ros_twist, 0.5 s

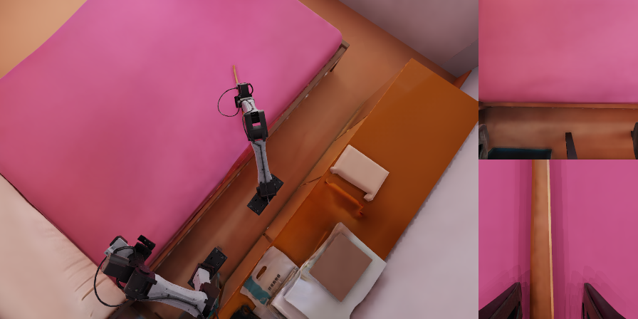R 447 -616 203, 35 -31 -88, -65 -76 0, 43. L 280 272 675, 50 1 -87, -2 -100 -2, 98. Camera 56 -87 1728, 12 -15 -98, -79 -62 0

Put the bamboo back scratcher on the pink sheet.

right_twist: {linear: {x: -0.003, y: -0.006, z: 0.034}, angular: {x: -0.01, y: 0.00, z: 0.00}}
right_gripper: {position: 0.044}
left_twist: {linear: {x: 0.047, y: -0.124, z: -0.040}, angular: {x: -0.23, y: -0.06, z: -0.28}}
left_gripper: {position: 0.098}
